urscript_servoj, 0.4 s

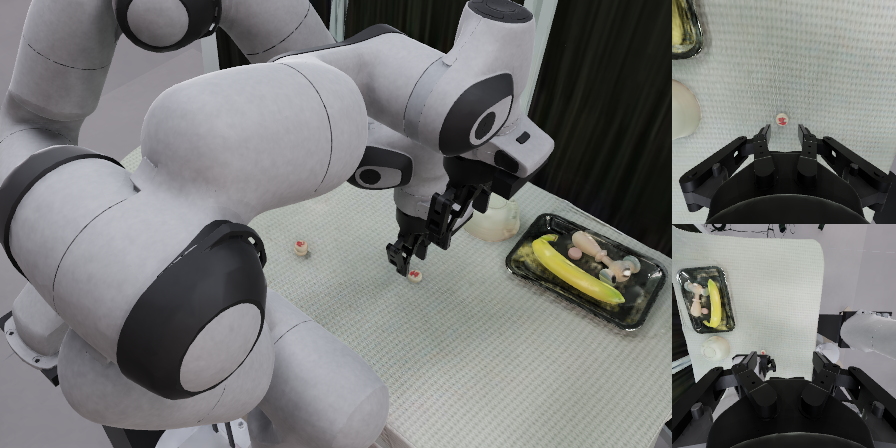R joints 0 -40 -1 -154 -1 114 45, 334 -257 313, 0 -1 -100, -100 -1 0, 85. L joints -30 27 -11 -122 10 149 -3, 428 -126 51, 0 0 -100, -100 0 0, 44. Camera -274 -567 1021, 51 45 -73, 67 -74 0
servoj([-0.0035, -0.6932, -0.0099, -2.6797, -0.0195, 1.9839, 0.7784]) # right
rq_move(0) # right
servoj([-0.5234, 0.4797, -0.1871, -2.1372, 0.1722, 2.6030, -0.0503]) # left
rq_move(123) # left

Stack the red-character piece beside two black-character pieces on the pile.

servoj([-0.5296, 0.5002, -0.1838, -2.1186, 0.1764, 2.6042, -0.0555]) # left
